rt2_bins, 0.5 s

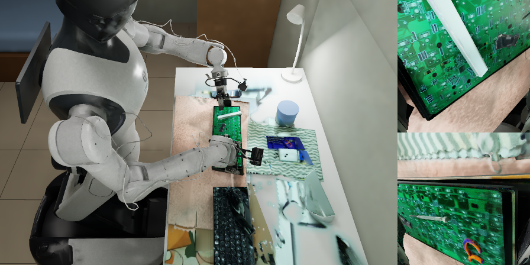R 458 24 37, 38 45 -81, -19 -82 -55, 120. L 418 295 42, 15 -66 -73, -23 -74 63, 120. Camera 290 -731 1116, 1 64 -77, 100 0 1

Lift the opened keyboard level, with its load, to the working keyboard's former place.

0 129 114 127 127 127 128 0 126 145 127 128 128 128 0
